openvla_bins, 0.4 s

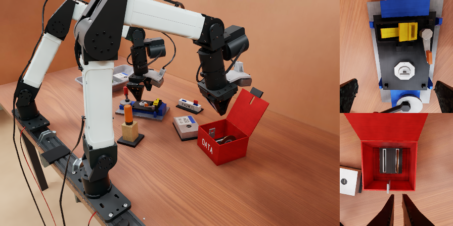R 148 -9 719, 27 77 58, 43 45 -79, 11. L -106 -82 1023, 7 85 52, -36 51 -78, 90. Camera 521, 0 -87 -50

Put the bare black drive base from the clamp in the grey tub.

128 128 128 128 128 128 28 131 132 128 128 124 125 255
